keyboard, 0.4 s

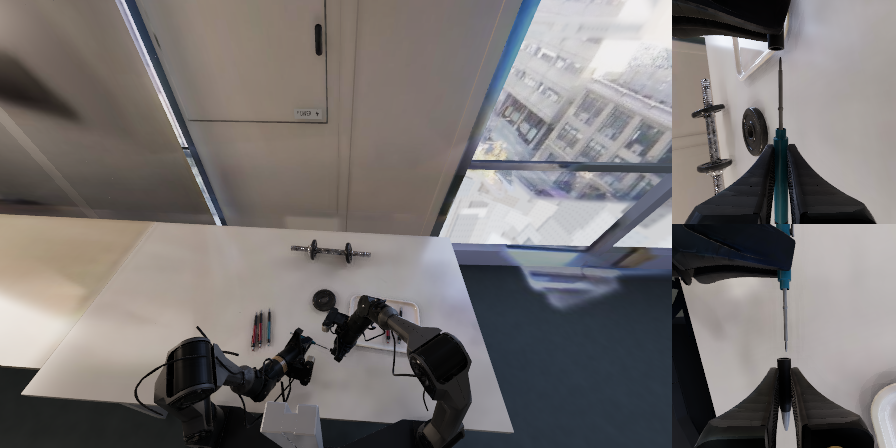R 9 877 302, -43 87 -23, 33 39 86, 9. L -84 883 329, 49 54 68, -21 83 -51, 9. Camera 952, 1 71 71, 100 -1 0

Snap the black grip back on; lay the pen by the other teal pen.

R> r1 x9 L> x9
